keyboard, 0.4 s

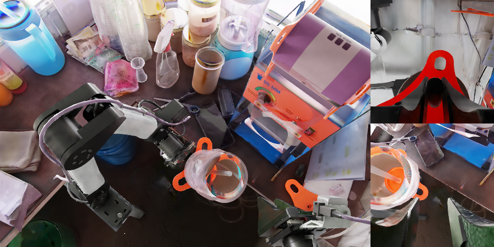R 183 585 59, -11 35 93, 94 34 -1, 38. L 48 721 148, 69 35 -63, 66 4 75, 17. Camera 798, 0 92 38, 100 0 0

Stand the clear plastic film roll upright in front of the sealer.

R> a21 r3 w26 i3 q1 j1 x1 L> x17
